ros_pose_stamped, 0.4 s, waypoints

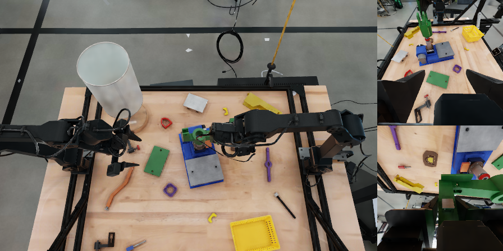R 89 -124 209, 48 9 -87, -19 98 0, 26. L -2 199 213, -1 -76 -65, -100 2 -2, 80. Camera -271 15 1049, 40 1 -92, 1 -100 -1
right_pose: {position: {x: 0.0893, y: -0.1241, z: 0.2090}, orientation: {x: -0.091, y: 0.963, z: 0.025, w: 0.252}}
right_gripper: {position: 0.0259}
left_pose: {position: {x: -0.0025, y: 0.1993, z: 0.2127}, orientation: {x: 0.631, y: -0.653, z: 0.298, w: 0.294}}
left_gripper: {position: 0.0798}

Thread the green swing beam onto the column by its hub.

right_pose: {position: {x: 0.0919, y: -0.1267, z: 0.2010}, orientation: {x: -0.095, y: 0.960, z: 0.022, w: 0.264}}
right_gripper: {position: 0.0000}
left_pose: {position: {x: -0.0025, y: 0.1991, z: 0.2129}, orientation: {x: 0.631, y: -0.652, z: 0.299, w: 0.294}}
